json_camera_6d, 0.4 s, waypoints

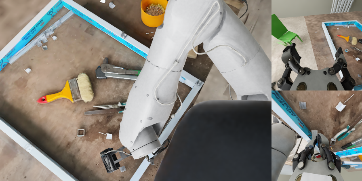R 2 189 834, -4 32 95, -44 -86 27, 2. L -366 368 600, -68 -56 48, 70 -69 19, 121. Camera 945, 0 -32 -95
{"right": {"position": [0.002, 0.189, 0.834], "rotation": [-0.897, 0.406, -0.175, -0.441, -0.855, 0.273], "gripper": 0.002}, "left": {"position": [-0.366, 0.368, 0.600], "rotation": [-0.222, -0.463, -0.858, 0.699, -0.689, 0.191], "gripper": 0.121}}

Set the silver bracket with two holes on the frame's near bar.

{"right": {"position": [0.076, 0.178, 0.843], "rotation": [-0.581, 0.771, -0.258, -0.814, -0.552, 0.183], "gripper": 0.000}, "left": {"position": [-0.366, 0.368, 0.600], "rotation": [-0.222, -0.463, -0.858, 0.699, -0.689, 0.191], "gripper": 0.121}}
